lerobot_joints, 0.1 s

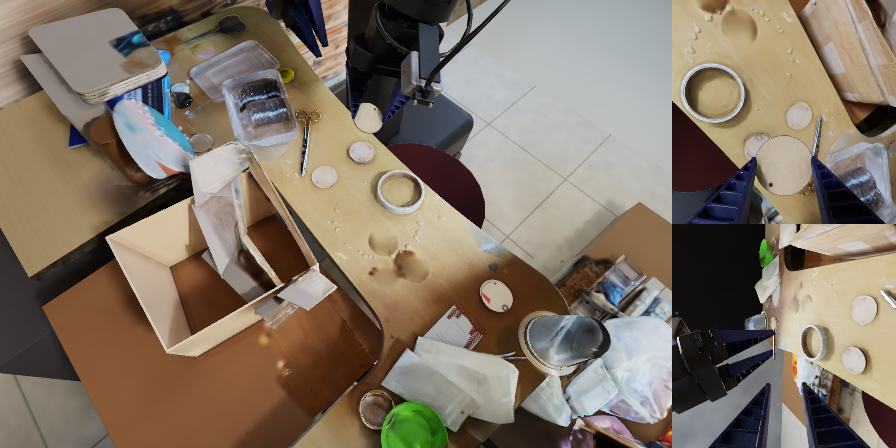R joints -32 -12 39 -94 -57 48 -48, 338 193 196, 23 86 -45, 7 -48 -87, 28. L joints -11 17 18 -122 22 108 38, 348 321 158, 34 1 -94, 76 -59 27, 47. Camera 648 578 571, -30 -33 -89, -75 67 0
{"right_j1.pos": -31.8, "right_j2.pos": -11.7, "right_j3.pos": 39.4, "right_j4.pos": -94.2, "right_j5.pos": -56.9, "right_j6.pos": 47.8, "right_j7.pos": -48.1, "right_grip.pos": 27, "left_j1.pos": -10.8, "left_j2.pos": 17.3, "left_j3.pos": 18.1, "left_j4.pos": -122.0, "left_j5.pos": 22.0, "left_j6.pos": 107.7, "left_j7.pos": 38.0, "left_grip.pos": 46}

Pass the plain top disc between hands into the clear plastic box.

{"right_j1.pos": -33.5, "right_j2.pos": -9.4, "right_j3.pos": 40.4, "right_j4.pos": -89.5, "right_j5.pos": -58.5, "right_j6.pos": 45.7, "right_j7.pos": -49.9, "right_grip.pos": 26, "left_j1.pos": -11.2, "left_j2.pos": 19.2, "left_j3.pos": 10.0, "left_j4.pos": -126.7, "left_j5.pos": 24.6, "left_j6.pos": 109.5, "left_j7.pos": 23.2, "left_grip.pos": 43}
